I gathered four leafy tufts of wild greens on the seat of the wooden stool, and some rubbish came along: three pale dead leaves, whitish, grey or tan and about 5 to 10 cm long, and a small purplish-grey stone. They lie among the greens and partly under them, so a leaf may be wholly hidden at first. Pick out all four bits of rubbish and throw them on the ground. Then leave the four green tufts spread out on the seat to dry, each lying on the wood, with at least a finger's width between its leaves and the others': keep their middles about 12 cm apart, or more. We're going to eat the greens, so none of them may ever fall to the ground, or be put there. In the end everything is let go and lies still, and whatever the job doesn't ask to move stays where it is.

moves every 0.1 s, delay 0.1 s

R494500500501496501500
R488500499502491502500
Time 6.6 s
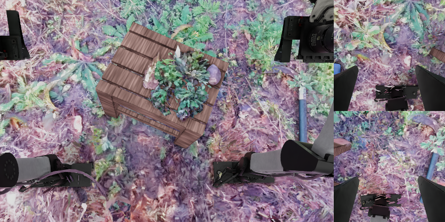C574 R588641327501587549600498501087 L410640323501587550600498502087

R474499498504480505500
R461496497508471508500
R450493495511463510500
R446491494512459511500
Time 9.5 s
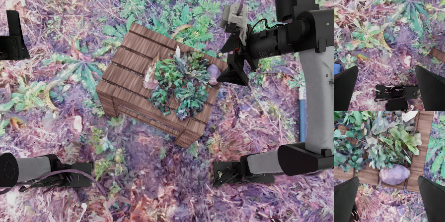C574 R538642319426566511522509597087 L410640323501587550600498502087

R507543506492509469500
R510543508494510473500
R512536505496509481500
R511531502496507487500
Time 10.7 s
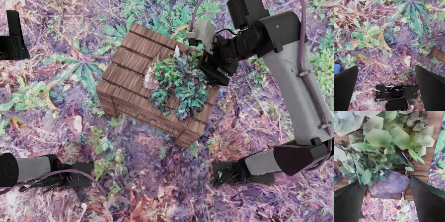C574 R536659322451586511530505595065 L410640323501587550600498502087

R506510496496502496460
R506510496496502496460
R506498496497502497490
R505487497498502499490
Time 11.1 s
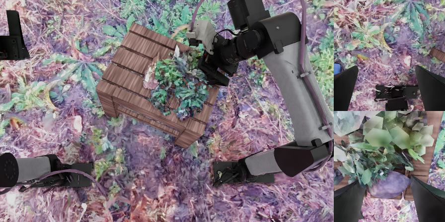C574 R536659322451586512531505595065 L410640323501587550600498502087

R504479498
R501471505502501502490
R499474509505501503490
R499481508506500503490
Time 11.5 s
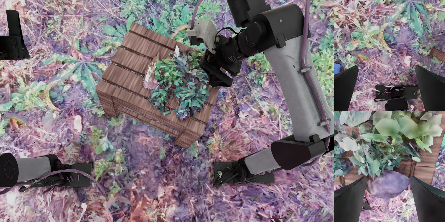C574 R538656319454588506532510594065 L410640323501587550600498502087

R499488505505500503490
R499490505504500503490
R499490505504500503490
R499490505504500503490
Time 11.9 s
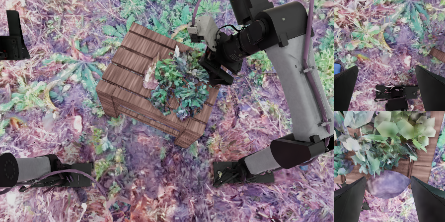C574 R538654320453588507532509594065 L410640323501587550600498502087

R500491504503500503490
R500493503502500502490
R500496501
hold
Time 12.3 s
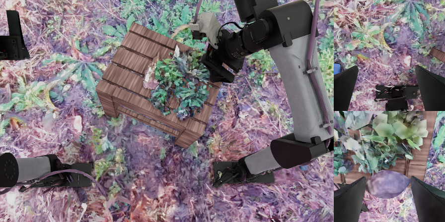C574 R538652321452587510532507594065 L410640323501587550600498502087

hold
hold
hold
R506497513501505502490
R512494527503511504490
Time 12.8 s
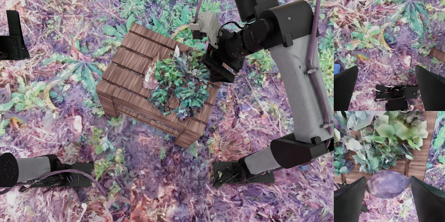C574 R538652321451586510532507594065 L410640323501587550600498502087

R521488550505520507490
R527484566506527509490
R530483572505531511490
R529484571504531512490
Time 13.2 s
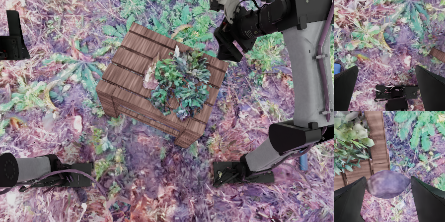C574 R545648339449581528551503586065 L410640323501587550600498502087

R520487552502524511490
R511490534501518509490
R502494515499510506523
R499495507500506504523
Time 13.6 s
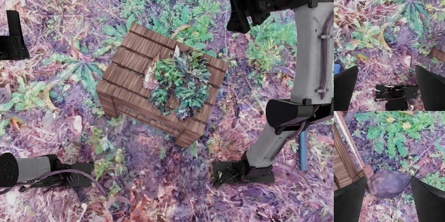C574 R552644357451576543570505571066 L410640323501587550600498502087

R498498503500504502520
R499500502499503501500
hold
hold
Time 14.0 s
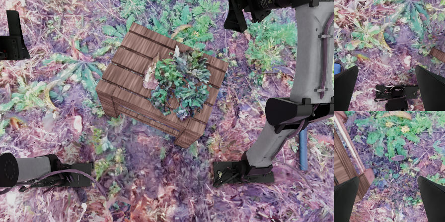C574 R552643358450574545572507569087 L410640323501587550600498502087

hold
hold
hold
hold
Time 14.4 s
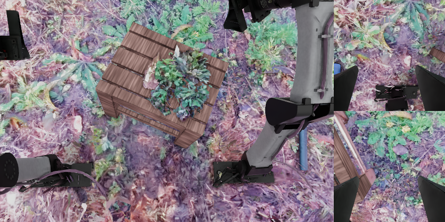C574 R552643358450574545573508568087 L410640323501587550600498502087

hold
L511499498501503500493
L523498497501506500493
L549495493502513499500
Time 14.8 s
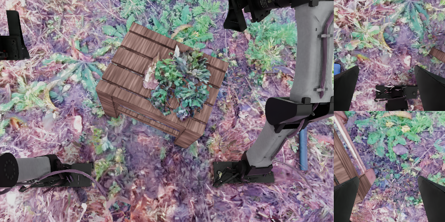C574 R552643358450574545573508568087 L412640323502587550600497501083

L569491488504518499500
L582488484506521498500
L584487483506520497500
L583488485506519497500
